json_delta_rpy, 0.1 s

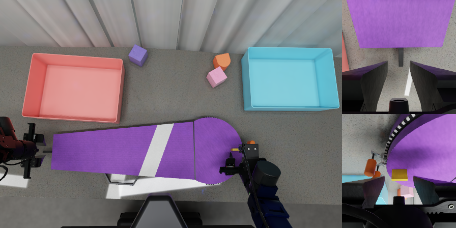R 299 -269 112, 59 1 -81, -2 100 0, 57. L 309 418 102, -1 -1 -100, -100 -1 1, 32. Camera 307 -1 897, 17 -3 -98, 1 -100 3

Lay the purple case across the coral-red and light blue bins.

{"right": {"position": {"x": 5.1, "y": -0.2, "z": -6.8}, "grip": 0.69}, "left": {"position": {"x": 0.2, "y": -0.1, "z": -11.0}}}
